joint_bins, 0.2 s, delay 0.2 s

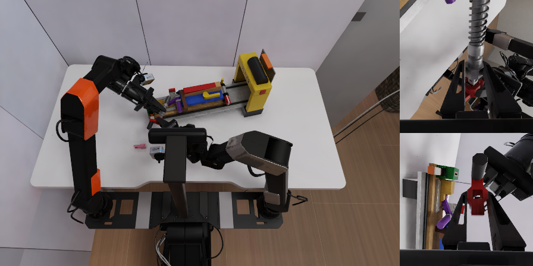R joints 69 108 -47 -51 -28 -90, 242 84 167, 72 66 -19, 11 16 98, 24. L joints -20 118 -109 74 -55 -8, 286 80 168, -26 -79 -55, -9 -55 83, 22. Camera -178 -37 896, 46 -2 -89, -1 -100 2

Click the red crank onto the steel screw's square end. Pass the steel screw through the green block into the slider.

127 128 128 128 129 128 0 128 128 128 128 128 128 0
